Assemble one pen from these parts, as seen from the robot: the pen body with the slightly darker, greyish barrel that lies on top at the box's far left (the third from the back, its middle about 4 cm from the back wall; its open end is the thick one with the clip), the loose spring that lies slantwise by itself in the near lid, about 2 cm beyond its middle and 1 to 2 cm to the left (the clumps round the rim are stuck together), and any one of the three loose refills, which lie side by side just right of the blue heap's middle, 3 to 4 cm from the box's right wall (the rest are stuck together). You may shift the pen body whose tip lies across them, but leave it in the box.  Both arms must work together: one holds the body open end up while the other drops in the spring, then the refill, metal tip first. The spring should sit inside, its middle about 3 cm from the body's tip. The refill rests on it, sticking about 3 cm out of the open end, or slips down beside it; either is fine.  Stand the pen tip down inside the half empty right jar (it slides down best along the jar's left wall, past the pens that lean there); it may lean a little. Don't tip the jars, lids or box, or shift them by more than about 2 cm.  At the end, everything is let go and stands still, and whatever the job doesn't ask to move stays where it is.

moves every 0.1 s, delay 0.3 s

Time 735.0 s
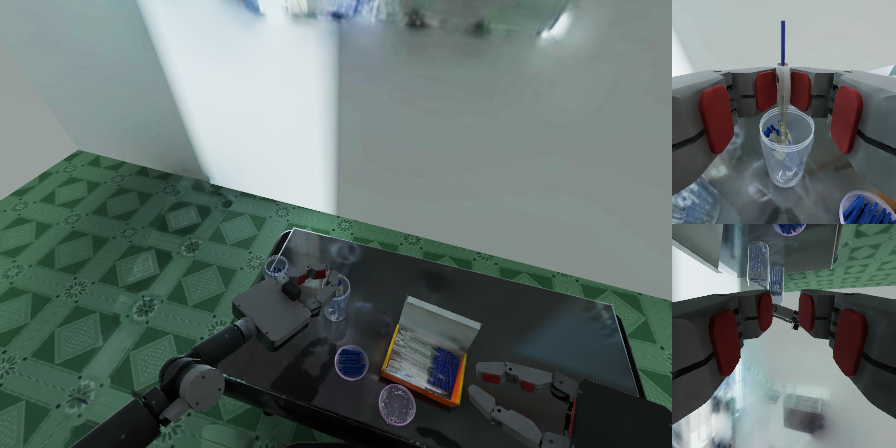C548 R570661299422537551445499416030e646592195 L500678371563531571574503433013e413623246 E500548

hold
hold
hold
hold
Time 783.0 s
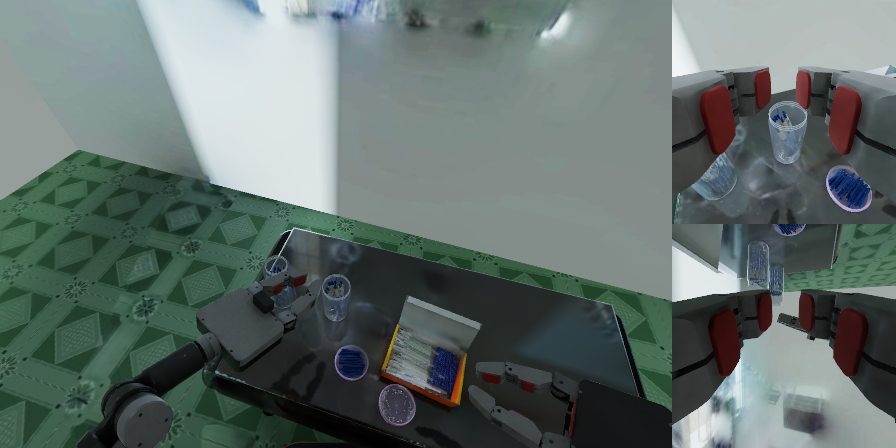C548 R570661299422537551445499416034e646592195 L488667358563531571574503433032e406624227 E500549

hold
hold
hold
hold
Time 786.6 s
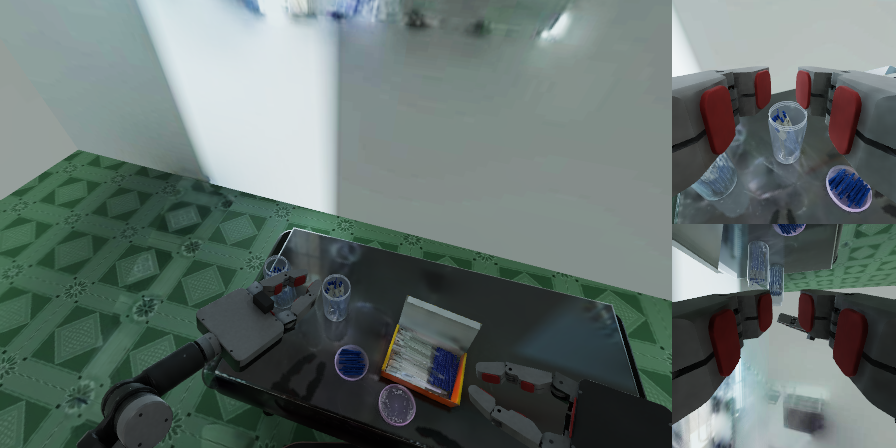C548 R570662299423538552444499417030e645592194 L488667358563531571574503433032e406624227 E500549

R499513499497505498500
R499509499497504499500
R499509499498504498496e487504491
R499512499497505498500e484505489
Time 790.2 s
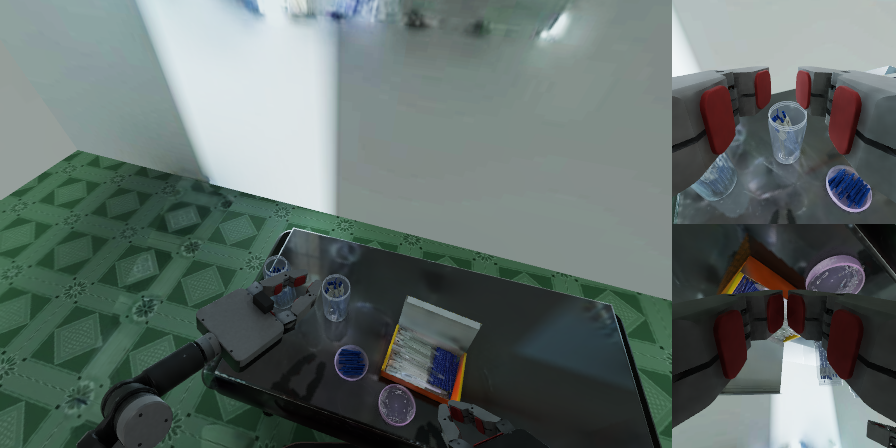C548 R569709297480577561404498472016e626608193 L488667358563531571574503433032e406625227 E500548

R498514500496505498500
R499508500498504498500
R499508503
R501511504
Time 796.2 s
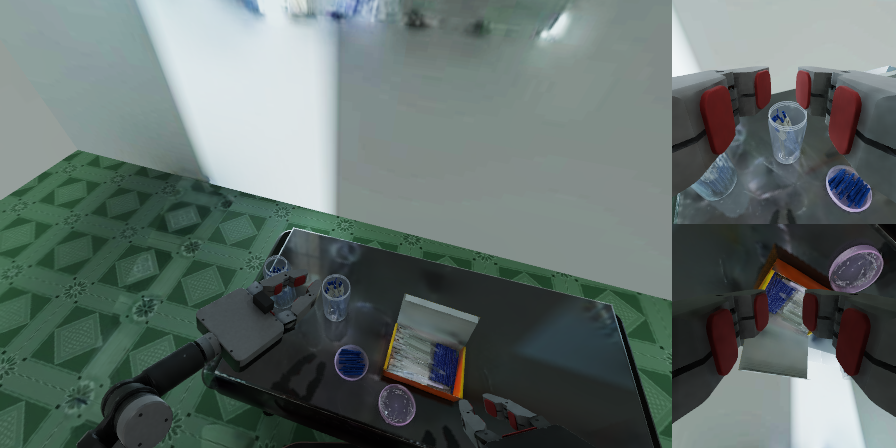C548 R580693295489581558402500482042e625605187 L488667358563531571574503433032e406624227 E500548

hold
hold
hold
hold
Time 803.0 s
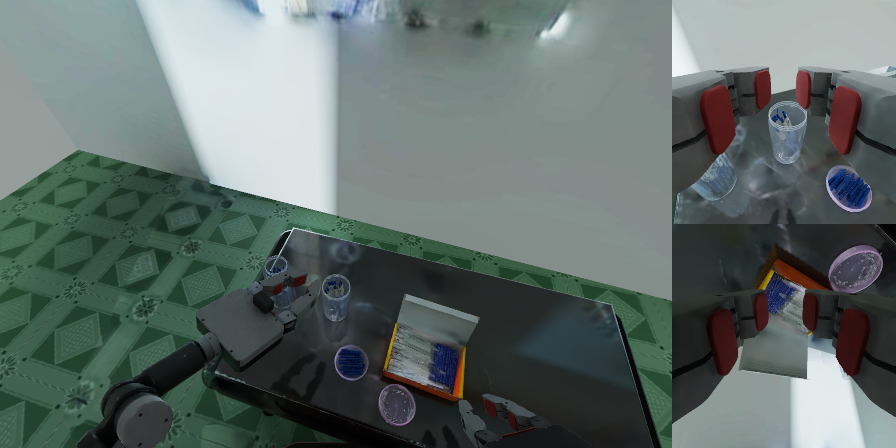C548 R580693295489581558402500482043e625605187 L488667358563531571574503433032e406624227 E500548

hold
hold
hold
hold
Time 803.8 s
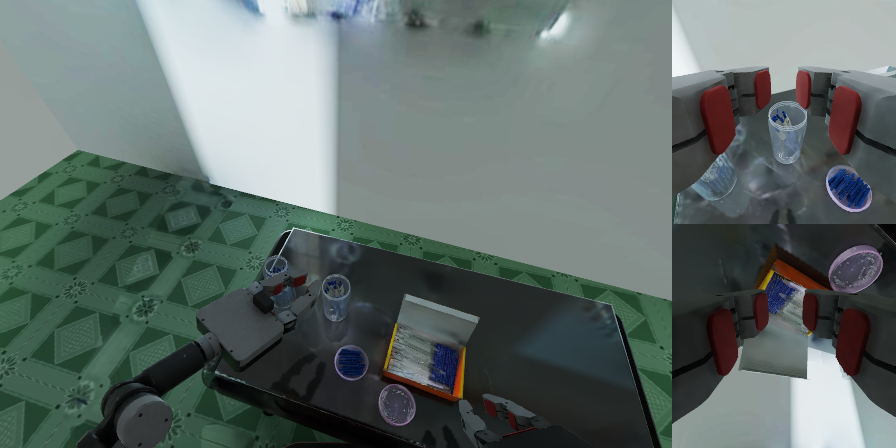C548 R580693295489581558402500482042e625605187 L488667358563531571574503433032e406624227 E500548

hold
hold
hold
hold
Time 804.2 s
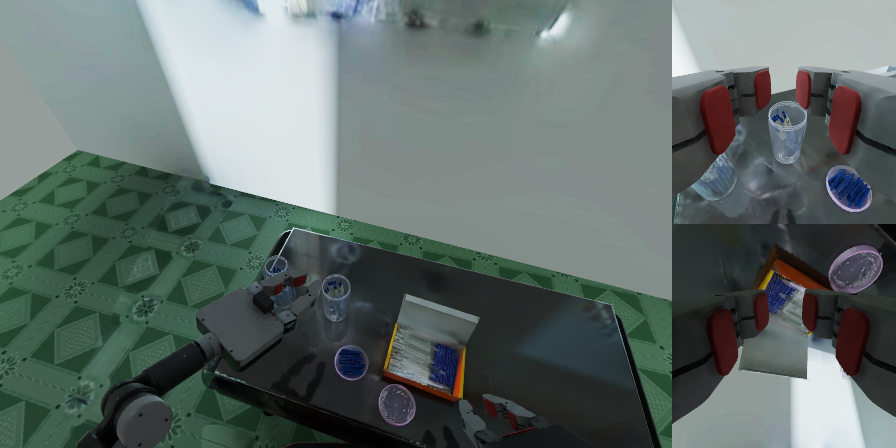C548 R580693295489581558402500482041e625605187 L488667358563531571574503433032e406624227 E500548

done
